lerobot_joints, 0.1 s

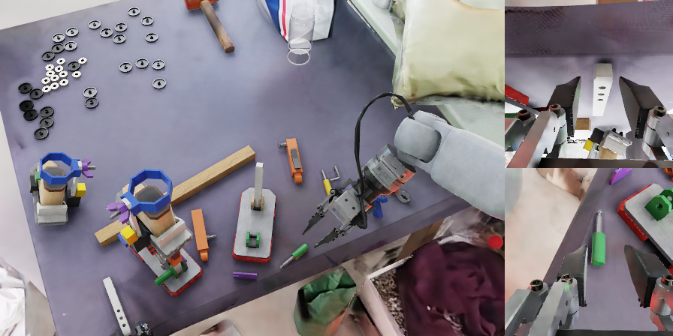R joints -9 39 -46 55 24 39 -67, 479 -254 57, -4 72 -69, 92 30 26, 34. L joints 23 -46 55 -106 89 -6 62, 474 151 16, 65 3 -76, -4 100 0, 36. Camera 107 52 1030, 50 -23 -84, -42 -91 0
{"right_j1.pos": -9.0, "right_j2.pos": 38.6, "right_j3.pos": -45.6, "right_j4.pos": 54.9, "right_j5.pos": 24.1, "right_j6.pos": 39.3, "right_j7.pos": -67.5, "right_grip.pos": 34, "left_j1.pos": 22.5, "left_j2.pos": -45.8, "left_j3.pos": 55.1, "left_j4.pos": -106.1, "left_j5.pos": 89.0, "left_j6.pos": -5.6, "left_j7.pos": 62.2, "left_grip.pos": 37}

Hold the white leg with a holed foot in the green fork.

{"right_j1.pos": -9.1, "right_j2.pos": 38.6, "right_j3.pos": -45.7, "right_j4.pos": 55.0, "right_j5.pos": 24.1, "right_j6.pos": 39.3, "right_j7.pos": -67.6, "right_grip.pos": 34, "left_j1.pos": 22.7, "left_j2.pos": -45.7, "left_j3.pos": 55.2, "left_j4.pos": -105.8, "left_j5.pos": 89.1, "left_j6.pos": -5.4, "left_j7.pos": 61.8, "left_grip.pos": 1}
